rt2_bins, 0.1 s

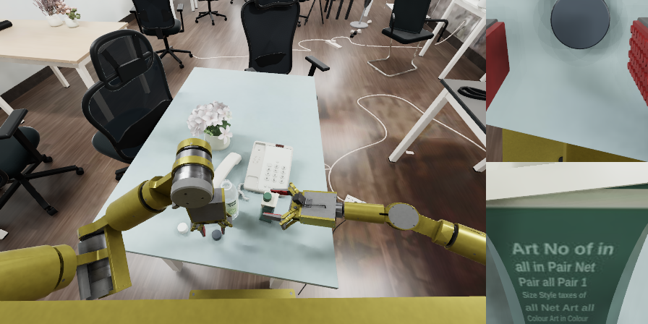R 397 -82 89, 31 88 -37, 94 -34 0, 82. L 320 89 58, 0 1 -100, 11 -99 -1, 50. Base. Head 0 50. Camera 63 2 685, 65 -1 -76, -1 -100 0

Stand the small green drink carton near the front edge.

0 126 129 133 131 128 129 0 127 128 131 128 128 128 97 128 128 128 128 128
